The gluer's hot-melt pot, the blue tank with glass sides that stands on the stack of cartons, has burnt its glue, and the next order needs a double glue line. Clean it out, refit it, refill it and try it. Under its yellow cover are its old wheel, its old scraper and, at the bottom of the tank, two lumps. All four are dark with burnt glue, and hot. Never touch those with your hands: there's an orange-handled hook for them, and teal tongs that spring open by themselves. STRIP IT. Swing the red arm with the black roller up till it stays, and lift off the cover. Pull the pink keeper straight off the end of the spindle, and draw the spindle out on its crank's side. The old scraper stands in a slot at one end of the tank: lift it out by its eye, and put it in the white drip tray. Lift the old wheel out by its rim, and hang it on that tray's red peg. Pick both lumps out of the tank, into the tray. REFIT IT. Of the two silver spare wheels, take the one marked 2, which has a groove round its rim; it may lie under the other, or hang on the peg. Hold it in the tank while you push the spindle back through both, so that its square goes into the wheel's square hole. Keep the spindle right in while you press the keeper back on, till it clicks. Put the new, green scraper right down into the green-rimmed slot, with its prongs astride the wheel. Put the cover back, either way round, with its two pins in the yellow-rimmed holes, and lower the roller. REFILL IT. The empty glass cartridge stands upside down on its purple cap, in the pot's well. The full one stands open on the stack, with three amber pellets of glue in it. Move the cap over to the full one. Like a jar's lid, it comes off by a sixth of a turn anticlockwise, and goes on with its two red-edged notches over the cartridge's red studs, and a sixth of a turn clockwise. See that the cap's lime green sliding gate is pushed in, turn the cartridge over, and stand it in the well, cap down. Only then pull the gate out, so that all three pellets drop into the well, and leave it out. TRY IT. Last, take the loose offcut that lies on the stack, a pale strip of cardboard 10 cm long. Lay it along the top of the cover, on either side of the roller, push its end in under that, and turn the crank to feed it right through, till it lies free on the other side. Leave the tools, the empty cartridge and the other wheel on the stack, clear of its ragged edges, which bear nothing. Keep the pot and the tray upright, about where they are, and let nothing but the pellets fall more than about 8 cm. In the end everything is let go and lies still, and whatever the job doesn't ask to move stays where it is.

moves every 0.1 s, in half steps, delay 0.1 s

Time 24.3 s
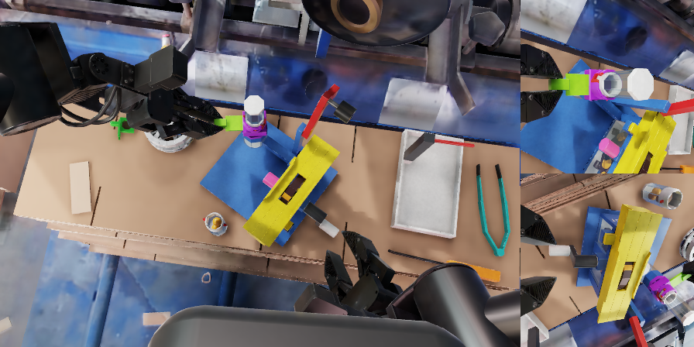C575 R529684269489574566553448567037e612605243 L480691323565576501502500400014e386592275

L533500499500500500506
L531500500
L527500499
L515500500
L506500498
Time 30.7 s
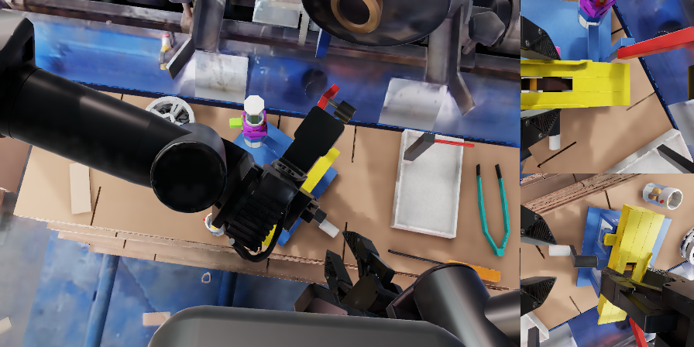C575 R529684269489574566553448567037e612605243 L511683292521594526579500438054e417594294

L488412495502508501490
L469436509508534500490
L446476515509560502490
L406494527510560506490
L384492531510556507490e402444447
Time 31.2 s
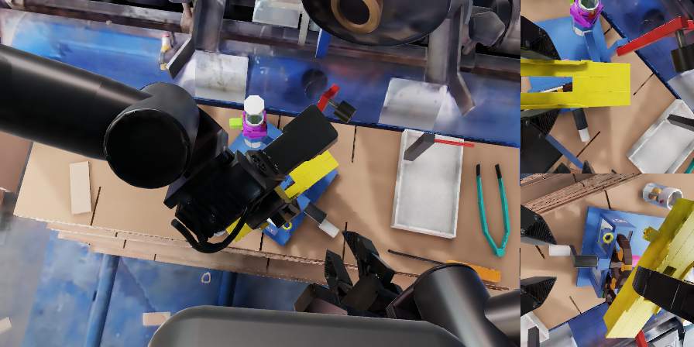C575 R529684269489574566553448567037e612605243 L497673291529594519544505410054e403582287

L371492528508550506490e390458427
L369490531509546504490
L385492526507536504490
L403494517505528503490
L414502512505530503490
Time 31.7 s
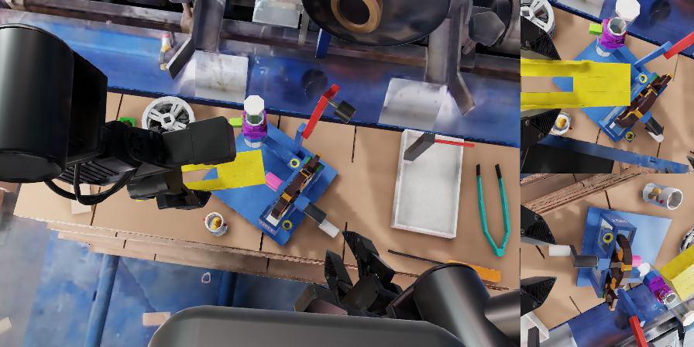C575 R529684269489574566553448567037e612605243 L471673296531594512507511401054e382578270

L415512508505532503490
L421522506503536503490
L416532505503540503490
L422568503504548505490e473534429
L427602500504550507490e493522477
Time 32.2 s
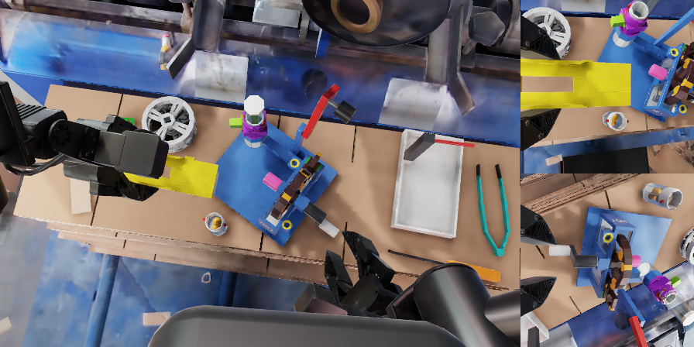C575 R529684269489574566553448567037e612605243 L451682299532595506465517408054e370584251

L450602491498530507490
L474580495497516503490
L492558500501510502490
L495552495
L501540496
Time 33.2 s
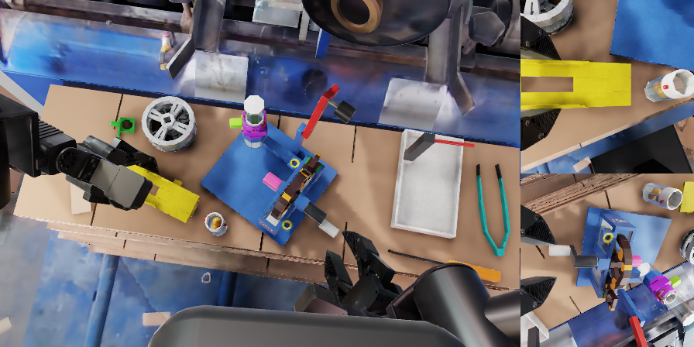C575 R529684269489574566553448567037e612605243 L445703298529596501454516413054e373586257

hold
L502498501499500498517
L500498500499500498517
L499500502500500500514
L499500502500500500506
hold
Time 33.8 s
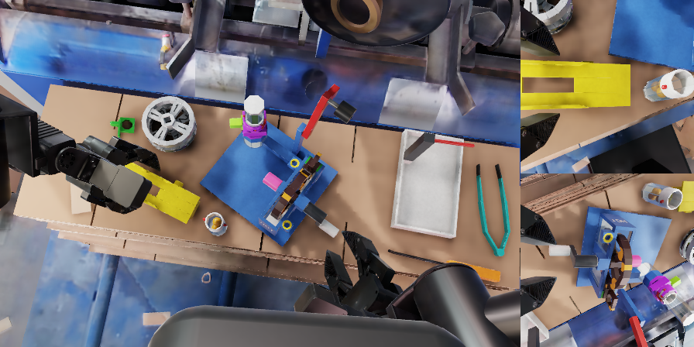C575 R529684269489574566553448567037e612605243 L446703298530595501454516413069e373586256

hold
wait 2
L496482499
L489466499
L516448504505502495500
L541436505507504490500
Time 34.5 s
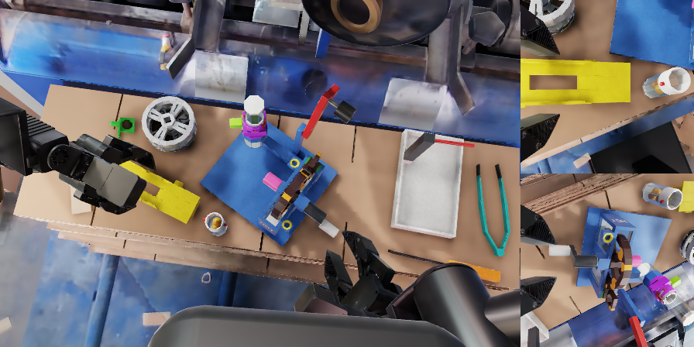C575 R529684269489574566553448567037e612605243 L446698297531595501453516413069e372586255

L578450503508510485500
L603470504510512483500
L616478498510516483500
L616480492508518483500
L614482491508516483500
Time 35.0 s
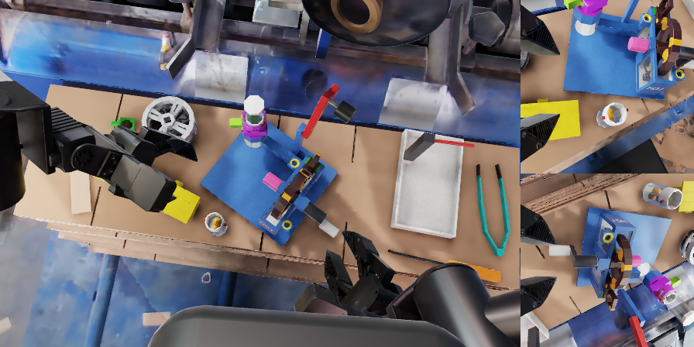C575 R529684269489574566553448567037e612605243 L471688299546589505448531420069e376584262

L614484491508516485500
L597486489507514488500
L583488491505512488500
L557494494502508491500
L538496495503506495500
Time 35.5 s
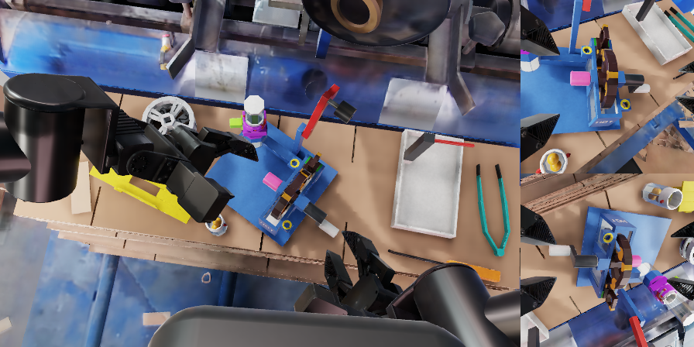C575 R529684269489574566553448567037e612605243 L493684298556583504445542428069e386584275

L518498497
L507500496
hold
hold
hold
R489506513 L510516499498500499467
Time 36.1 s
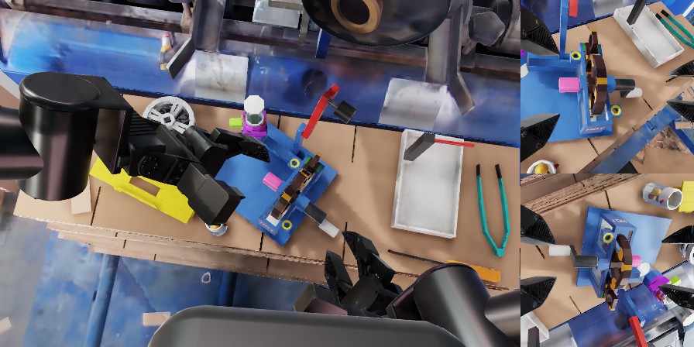C575 R529685270489575566553448568037e610606245 L496684297557582504444543429066e390586279

R479512527 L521530500498500499467
R462522548 L527540499500502500475
R452530559 L529542498501502502491
R465530554 L522538498
R480530541 L518530497
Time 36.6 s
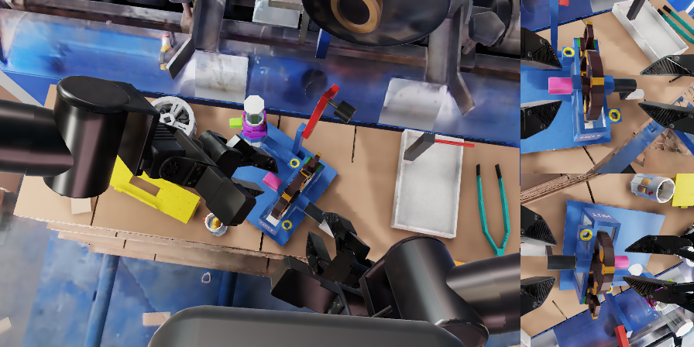C575 R521691281489575566553448568037e604609251 L502693298557582504444543429038e395589283

R492526529 L508516498
R494522523 L502506499
R498512513
R499504504e502506493
Re504506493
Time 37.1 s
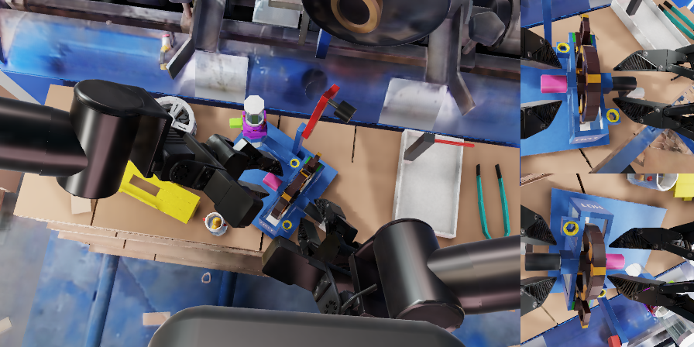C575 R520695285489574566553448567037e601610253 L503694298557582504444542429038e397590284

hold
hold
hold
R502498501500500500472 L500500500500500500472
R502498501500500500472 L501500502500498500472
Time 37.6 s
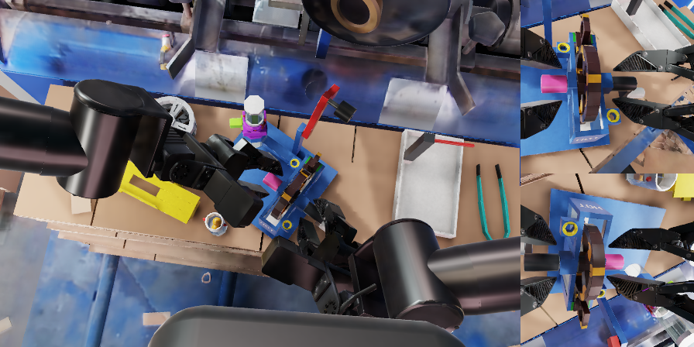C575 R520695285489574566553448567026e601611252 L503694298557582504444542429026e397590284

R500496500501500502479 L501500502500498500480
R498498499498500501489 L502500499500500500489
R498498499500500500489 L490500509500500500489
R498498501500500500489 L476500519500500500489
L464500527
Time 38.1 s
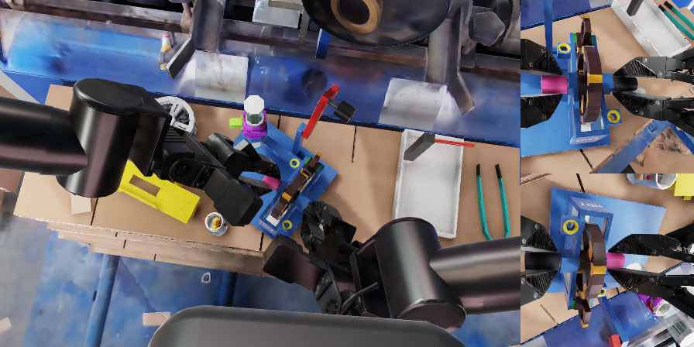C575 R520695285488575565553449568021e602610252 L501694299558582503443542429022e396590284

L456502535
L466510514487498512490
L474518491472498520490
L486518481466500526490
L487522475461500532490
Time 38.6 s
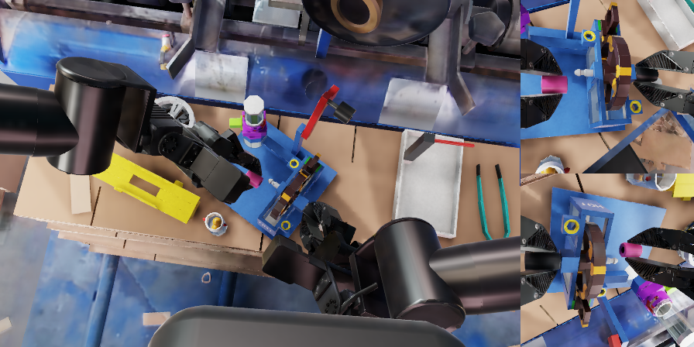C575 R520695285489575565553449568021e602611252 L493698298545588488440520422022e398589285

L495528481472502525490
Re504508491 L497534490482502516490
Re504508491 L497536490490500507490
L503532495
L501518496
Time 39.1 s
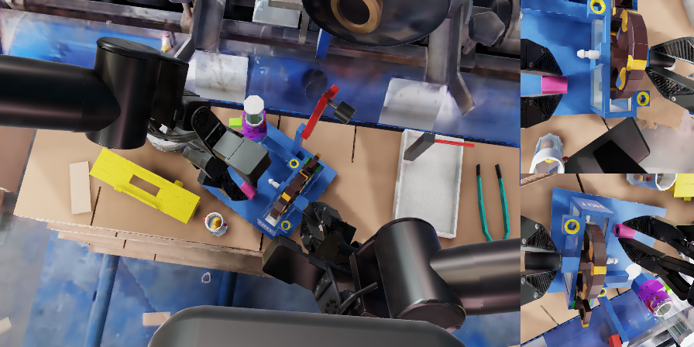C575 R520695284489575565553449568021e602611251 L492706295534590474438500421022e407591290

L499506498
hold
hold
hold
hold
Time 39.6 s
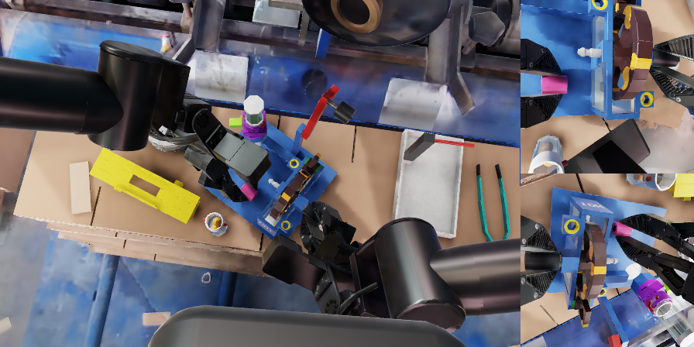C575 R520695284489575565553449568021e603611251 L492706295534590474438500421022e407592290

R510502493 L499502498500500500514
R521502486 L499502498500500500512
R541502470 L495486504500500500509
R554502458 L490472507
R561502451 L477452523
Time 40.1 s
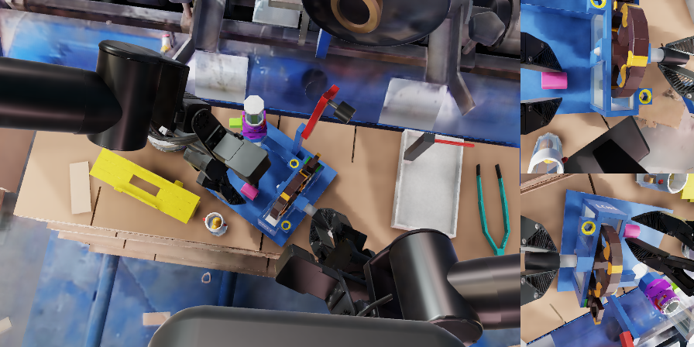C575 R527695280488574566553449567021e608609245 L491704295533590473438500422032e405591289

R561502450 L468440532
R553504454497502503490 L456438550499498496500
R544506458495504504490 L447444563498498494500
R526508480487516518490 L448458565499496496500
R506510500480526533490 L457464554
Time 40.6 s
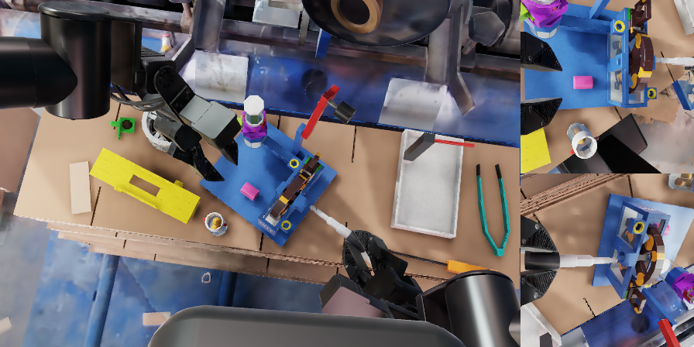C575 R537695271485577563563459566021e619603229 L479690306535589470437499422032e398585286

R508508521480536539490 L471474537501498496500
R507510523477540544490 L481480528
R508512521476540546490 L488490516
R508514521476540546490 L496496509
R508514521474540547490 L501498504
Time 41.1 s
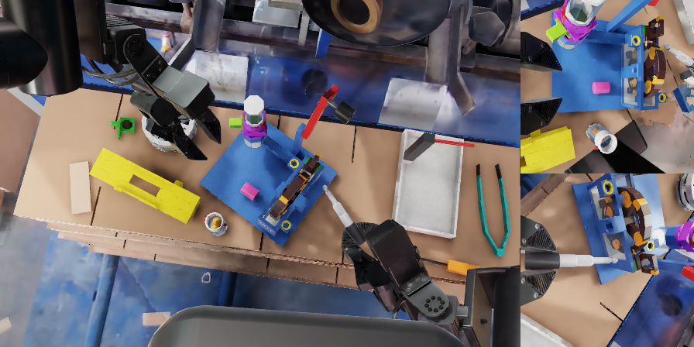C575 R537697277473580554589500545021e623599219 L476687311537588471438500422032e395584284

R505514519474540547490
R506514521475540544490
R504514520475538544490
R504512520477538544490
R505512517477538544490
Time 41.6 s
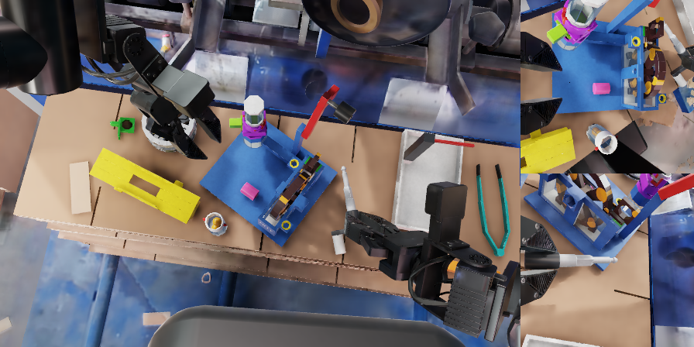C575 R538699283457576549589546506021e624599216 L476687311537588471438500422032e395584284

R503524510482526532490
R504534507489516520490
R498534501494508510490
R496534495
R493522491
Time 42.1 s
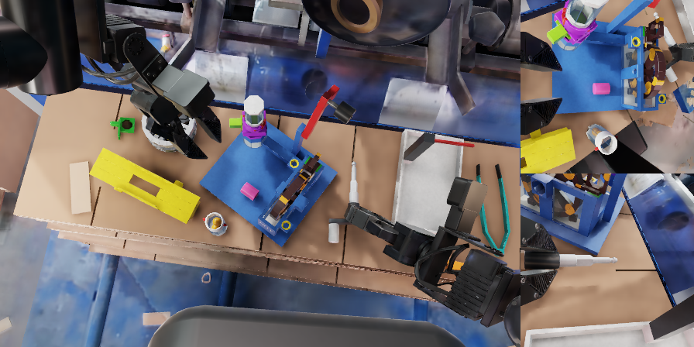C575 R538705286452572549579560490021e623602217 L476687311537588471438501422032e395584284

R495510491
R496504495
R496502495
R496502495
R496502495
R496502495
R497502497
R499502496
R499502496
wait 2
R499502498498500501514
R499502498498500501509
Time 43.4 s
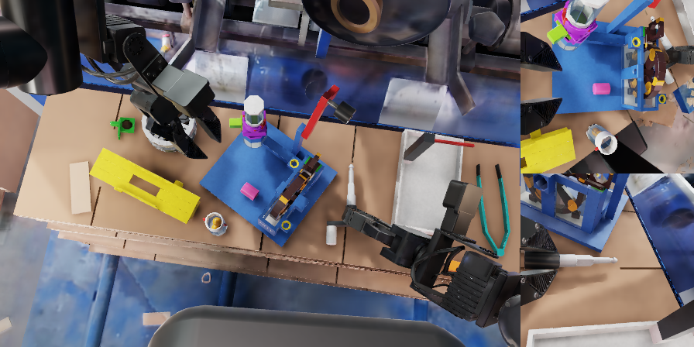C575 R538707285451573548579561489025e623603217 L476687311537588471438501421032e395584284

R501500502502500499506
R502498506
hold
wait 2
R510484493
R518472484
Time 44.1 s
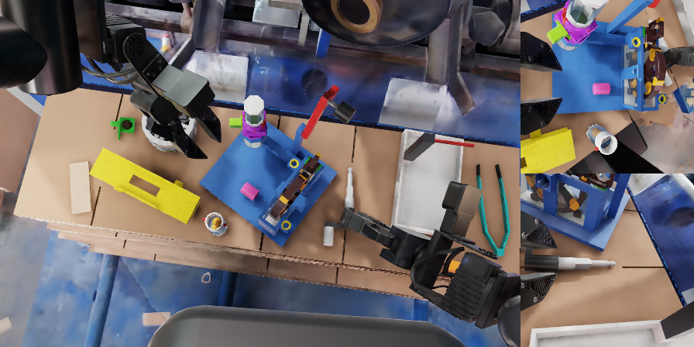C575 R539705284451573548579560489028e624600214 L476687311537588471438501421032e395584284

R540462472505488495500
R556460463510476491500
R574474469517464485500
R579490471522452481500
R585496478523448479500
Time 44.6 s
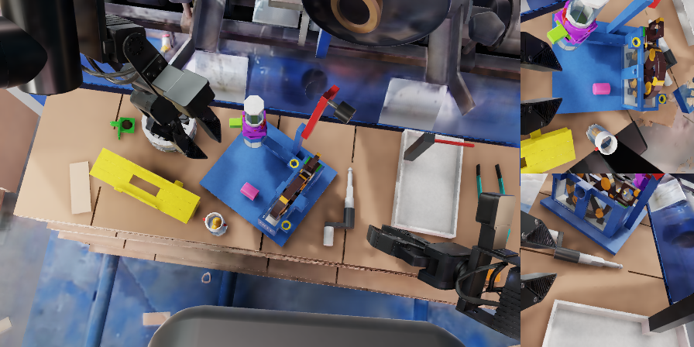C575 R553699273443572540582551525028e626590202 L476687311537588471438501421032e395584284

R585496478523448479500
R583496478523448479500
R585498476523450479500
R582496475524450481500
R580496473523448479500
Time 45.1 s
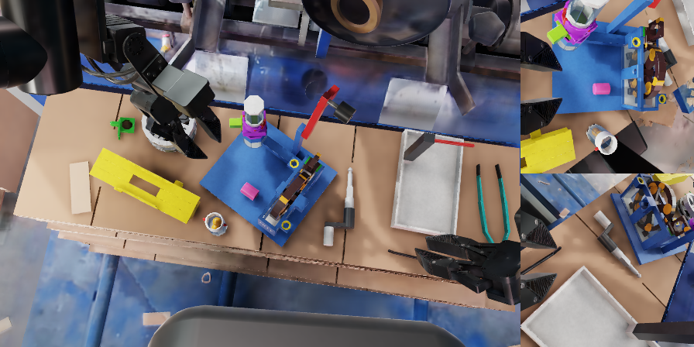C575 R573699266440576525563526573028e627585195 L476687311537588471438501421032e395584284

R580498473523448479500
R578498476522450481500
R572500475518456482500
R561498481517462485500
R542498488512474490500
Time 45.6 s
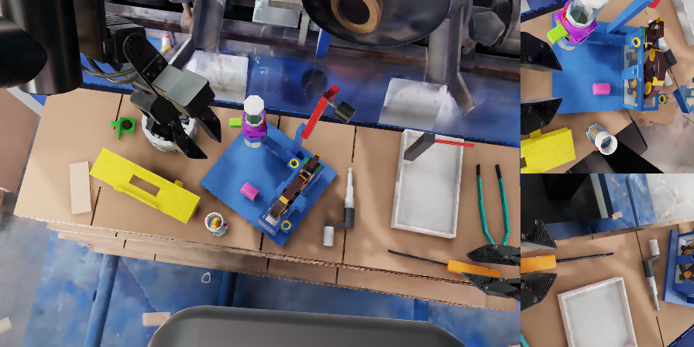C575 R588698259443581515531505595028e626584192 L476687311537588471438501421032e395584284

R531500491509484493500
R515500496505492496500
R506500498
hold
hold
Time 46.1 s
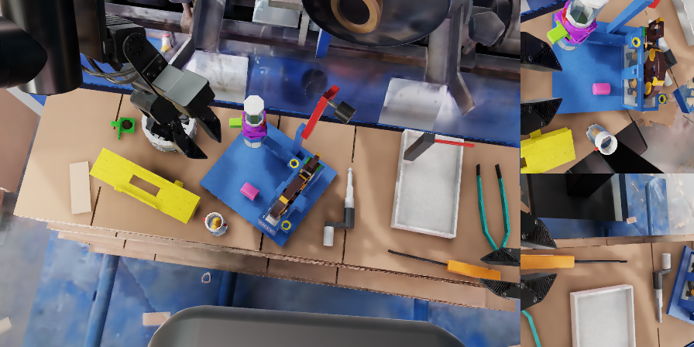C575 R592698258444582514525500597028e626584193 L476687311537588471438501421032e395584284

R490514503
R481528507
R473540506
R472544504
R475536501
R481528499
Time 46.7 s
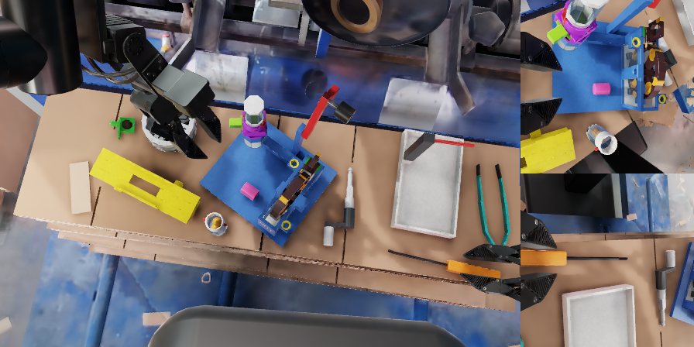C575 R586707261445582515525500597028e627587198 L476687311537588471438501421032e395584284

R491516498
R497506497
R501502498
hold
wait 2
R501502498499500498480
